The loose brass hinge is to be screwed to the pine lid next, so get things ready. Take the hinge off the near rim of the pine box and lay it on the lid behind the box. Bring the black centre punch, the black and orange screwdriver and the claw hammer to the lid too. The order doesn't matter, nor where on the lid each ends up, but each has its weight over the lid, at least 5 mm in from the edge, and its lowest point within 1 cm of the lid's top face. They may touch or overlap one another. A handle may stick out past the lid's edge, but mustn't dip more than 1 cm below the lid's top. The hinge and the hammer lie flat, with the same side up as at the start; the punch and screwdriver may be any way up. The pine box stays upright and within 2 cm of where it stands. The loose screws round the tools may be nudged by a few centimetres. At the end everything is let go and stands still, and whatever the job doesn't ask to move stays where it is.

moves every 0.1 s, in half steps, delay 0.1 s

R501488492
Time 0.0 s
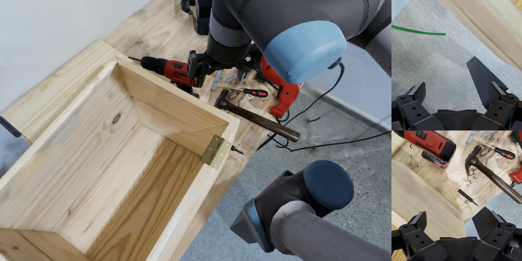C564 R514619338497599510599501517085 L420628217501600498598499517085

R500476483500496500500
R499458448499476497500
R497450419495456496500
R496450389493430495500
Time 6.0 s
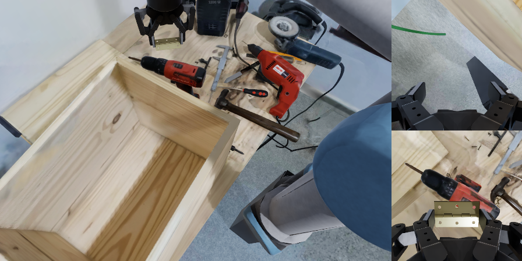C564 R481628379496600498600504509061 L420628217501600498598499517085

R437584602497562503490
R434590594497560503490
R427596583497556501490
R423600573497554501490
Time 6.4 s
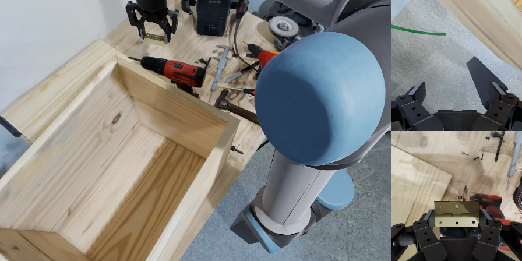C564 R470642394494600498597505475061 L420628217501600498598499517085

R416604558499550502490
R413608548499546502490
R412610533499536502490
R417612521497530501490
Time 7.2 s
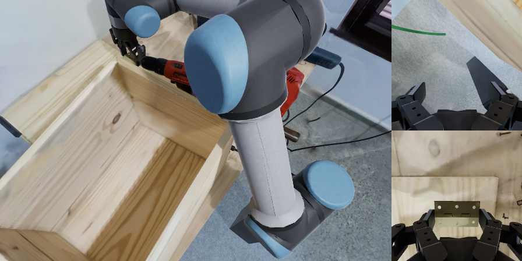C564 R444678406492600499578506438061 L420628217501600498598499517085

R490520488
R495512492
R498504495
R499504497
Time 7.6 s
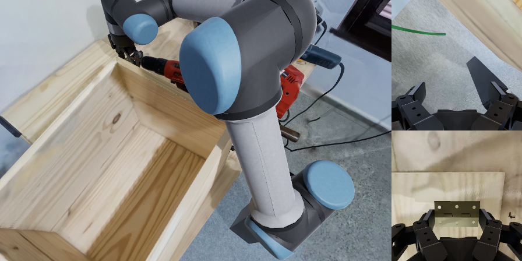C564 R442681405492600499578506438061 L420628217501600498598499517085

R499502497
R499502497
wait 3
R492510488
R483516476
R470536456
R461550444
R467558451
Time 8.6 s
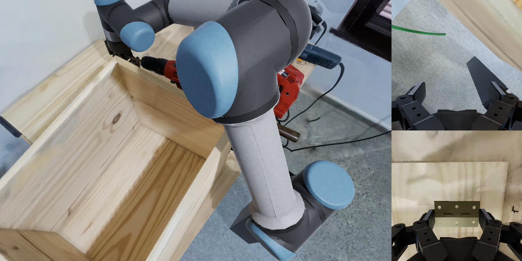C564 R437687398492600499578506438061 L420628217501600498598499517085

R478554468
R491540486
R495530492
R499514497
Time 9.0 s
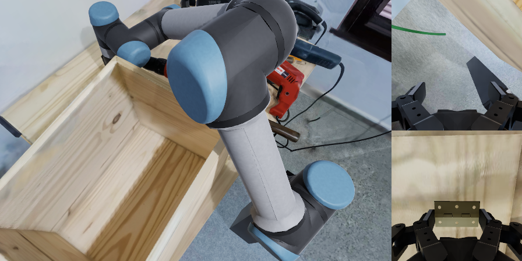C564 R434694394492600499578506438061 L420628217501600498598499517085

R501508498
hold
hold
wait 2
R500500500500498500514
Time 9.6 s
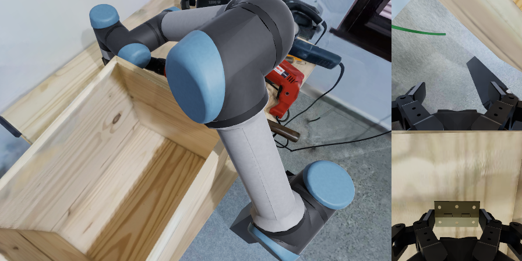C564 R434695393492600499578506438061 L420628217501600498598499517085

R500500500500498500514
R500500500500500500514
R500498500500500500509
R504482506
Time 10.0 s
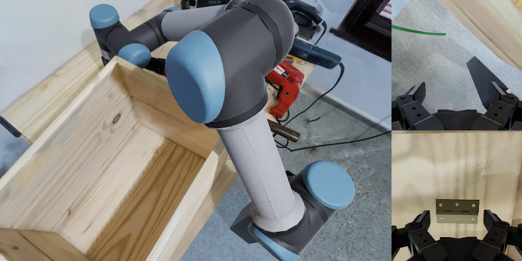C564 R434695393492600499578506438075 L420628217501600498598499517085

R508464512
R532434538500504500500
R554416561499508502500
R590426578498520506500
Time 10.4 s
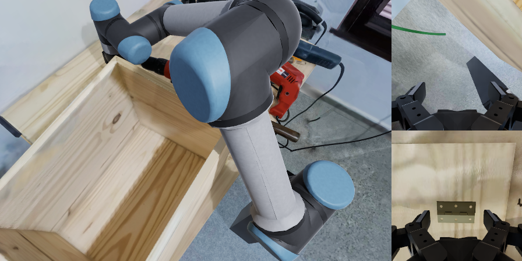C564 R438689397493600498578504437075 L420628217501600498598499517085

R612446577498530510500
R635470556498542512500
R643478536498548512500
R648484506497552514500
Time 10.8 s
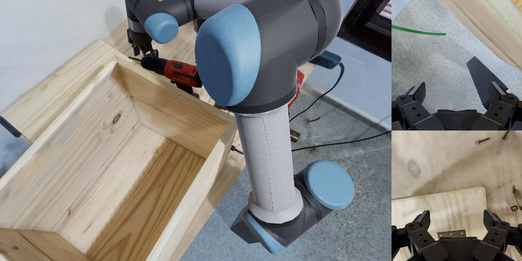C564 R458682408488599498564507423075 L420628217501600498598499517085

R647484490497556514500
R644484472496558516500
R642486465496560516500
R640486453496562516500
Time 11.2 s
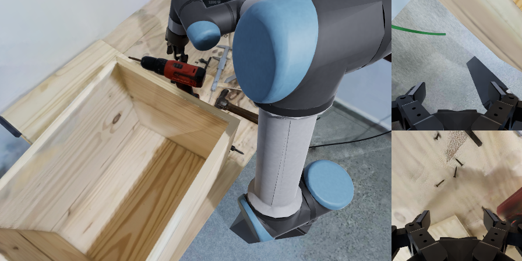C564 R485680405479598501533508406075 L420628217501600498598499517085

R638486448496562516500
R634486440496560516500
R631486437497558514500
R629488427497556514500
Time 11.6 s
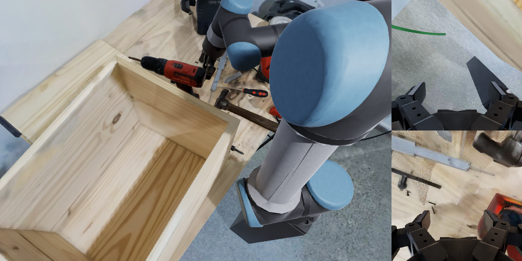C564 R513679393471595508490505401075 L420628217501600498598499517085

R625488422498552512500
R617492414498546512500
R607496411498540510500
R585506417499530508500
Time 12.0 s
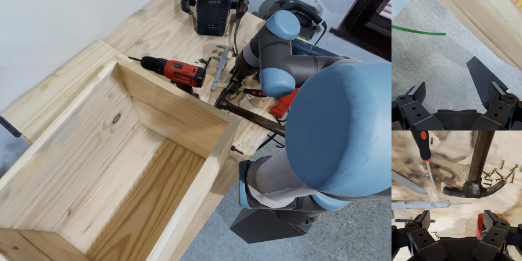C564 R532678379468594515463502407075 L420628217501600498598499517085

R567512425500520504500
R542514447499508502500
R527512463
R509506487
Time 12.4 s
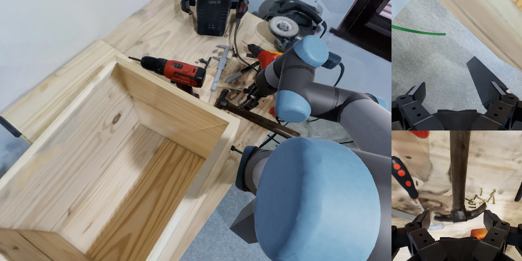C564 R544681366467593517453499412075 L420628217501600498598499517085

R504502495
hold
hold
hold
R497510503502502501473
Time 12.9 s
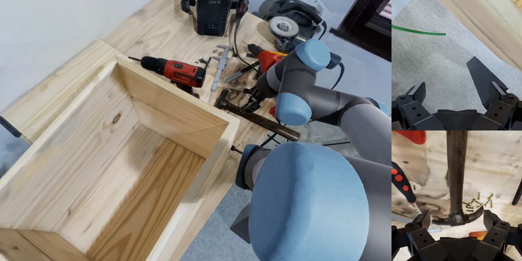C564 R544681365467593517453499412075 L420628217501600498598499517085

R494524504502502501473
R484552507500500500475
R479572509500500500490
R475574510
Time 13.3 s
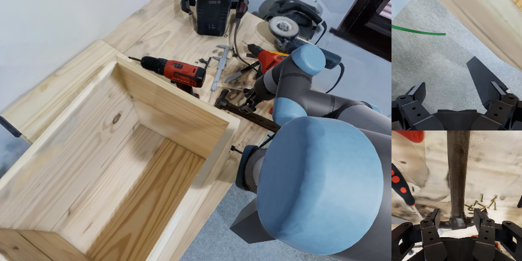C564 R542689366467593518452500412048 L420628217501600498598499517085

R480560507
R485538505
R490528503
R495514502
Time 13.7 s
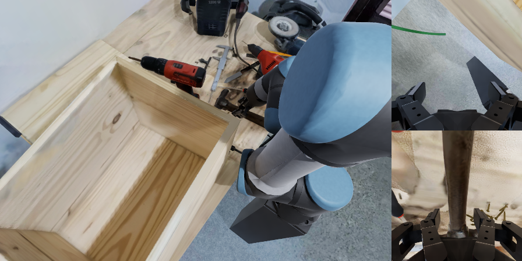C564 R539698368467593518452500412048 L420628217501600498598499517085

R498506499
hold
hold
hold
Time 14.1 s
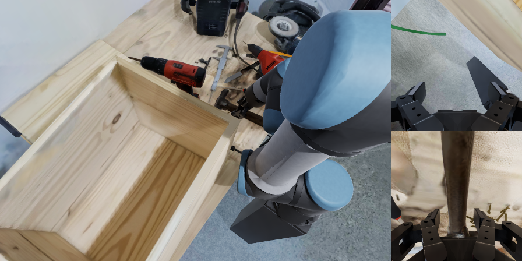C564 R539698368467593518452500412048 L420628217501600498598499517085

hold
R500500500500500500460
R500500500500500500460
R500500500500500500460
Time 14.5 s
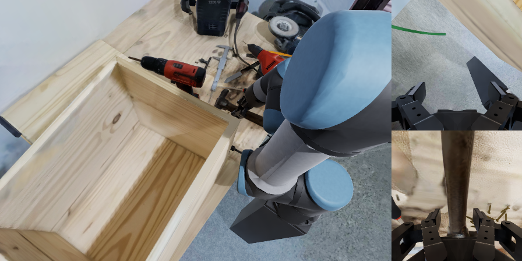C564 R539698368467593518452500412038 L420628217501600498598499517085

R500500500500500500470
R500500500500500500473
R500500500500500500473
R500484500500500500473
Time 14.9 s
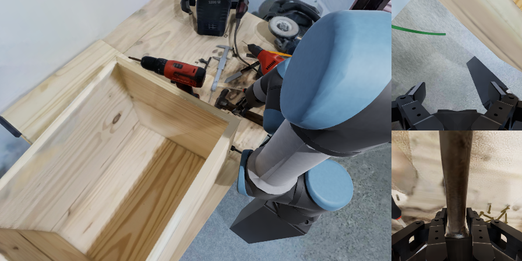C564 R539698368467593518452500412027 L420628217501600498598499517085

R498468499
R499432502
R501410503
R502414505
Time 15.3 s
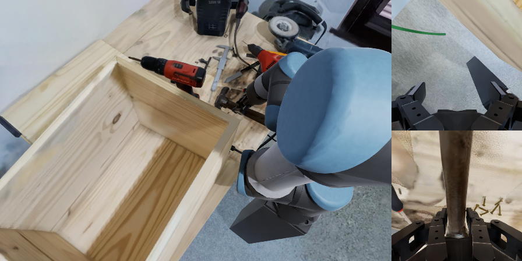C564 R538691367467593517452499412027 L420628217501600498598499517085

R502436505
R502468507
R502482507
R500494506
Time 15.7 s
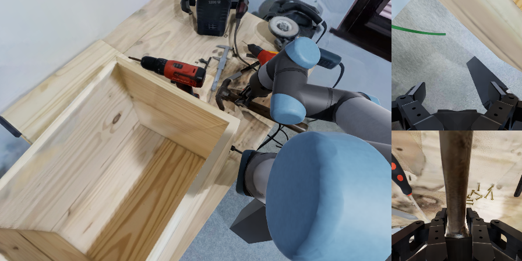C564 R538682367467593517452499412027 L420628217501600498598499517085

R500494506
R500494506
R502494507
R500496504
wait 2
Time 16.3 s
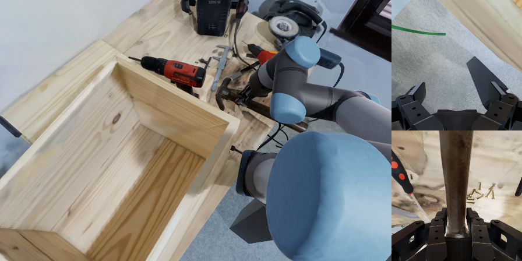C564 R538681368467593518452500412027 L420628217501600498598499517085

hold
R492486514500498500490
R485474527500496500490
R457464561498482499490
R436464583498470499490
R413474604498454499490
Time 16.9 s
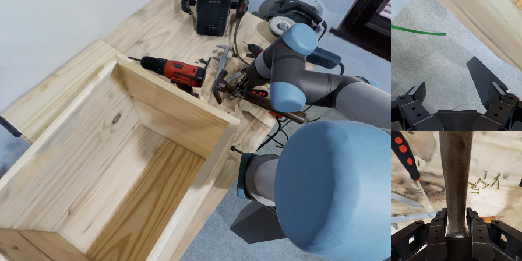C564 R532675377466593515461500408027 L420628217501600498598499517085

R410484605500446500490
R401496606500438500490
R397500600500434500490
R383508581498430499490
